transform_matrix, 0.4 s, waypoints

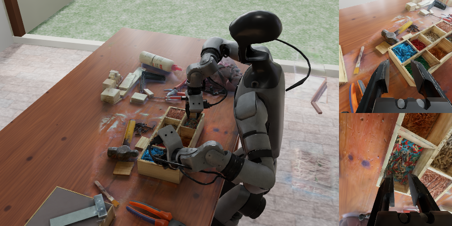R 212 -36 65, -2 9 -100, 92 40 2, 25. L 223 257 126, 72 -46 -53, -53 -85 1, 40. Camera -68 951 837, 28 -75 -59, -94 -35 0
right matrix: -0.403 0.915 -0.021 0.212 0.911 0.403 0.085 -0.036 0.087 0.015 -0.996 0.065; gripper: 0.025
left matrix: 0.452 -0.533 0.715 0.223 -0.275 -0.846 -0.457 0.257 0.849 0.010 -0.529 0.126; gripper: 0.040

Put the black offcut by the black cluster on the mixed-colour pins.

right matrix: -0.009 0.998 0.063 0.236 0.887 -0.021 0.462 -0.071 0.462 0.060 -0.885 0.124; gripper: 0.040
left matrix: 0.452 -0.534 0.715 0.223 -0.276 -0.845 -0.458 0.256 0.848 0.009 -0.529 0.126
